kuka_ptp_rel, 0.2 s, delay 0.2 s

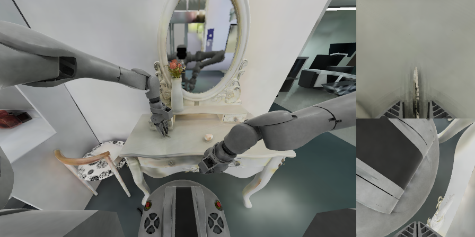R joints 41 -64 -137 -158 13 -52 32, 180 -91 -41, 20 25 -95, 81 51 31, 0. L joints -43 34 129 -87 -31 5 -61, 406 121 17, 1 -14 -99, -83 55 -9, 25. Base. Camera -119 27 478, 84 0 -55, 0 -100 -1

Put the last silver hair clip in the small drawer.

L: PTP_REL {A1 0.08, A2 0.24, A3 -0.79, A4 -0.28, A5 0.33, A6 0.27, A7 -0.49}
L: GRIP(26.4)
